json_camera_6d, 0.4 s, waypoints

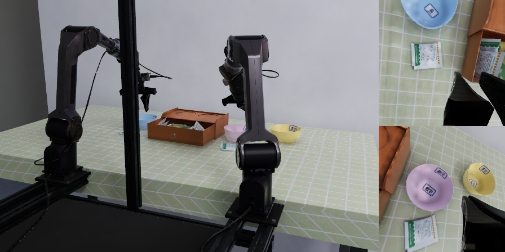R 214 -61 1375, 40 59 70, 92 -26 -30, 1. L -184 -71 1467, 15 86 50, 95 1 -31, 33. Camera 419, 0 -97 -25
{"right": {"position": [0.214, -0.061, 1.375], "rotation": [-0.002, -0.765, 0.644, 0.918, -0.256, -0.302], "gripper": 0.001}, "left": {"position": [-0.184, -0.071, 1.467], "rotation": [0.266, -0.518, 0.813, 0.952, 0.008, -0.306], "gripper": 0.033}}

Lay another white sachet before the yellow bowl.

{"right": {"position": [0.294, 0.006, 1.370], "rotation": [-0.278, -0.708, 0.650, 0.866, -0.478, -0.151], "gripper": 0.000}, "left": {"position": [-0.095, -0.064, 1.453], "rotation": [0.460, -0.536, 0.708, 0.862, 0.461, -0.211], "gripper": 0.022}}
